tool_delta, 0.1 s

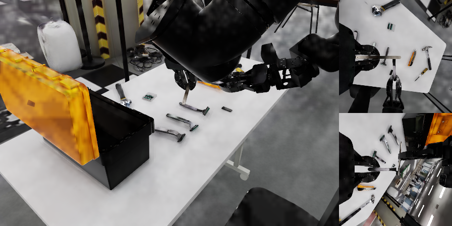R 188 430 803, -83 37 42, 24 -44 87, 15. L 61 408 753, 24 90 36, 94 -12 -32, 12. Camera 544, 0 57 82, 100 0 0

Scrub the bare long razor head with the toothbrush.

R500500500500500500485 L482500500500498499496
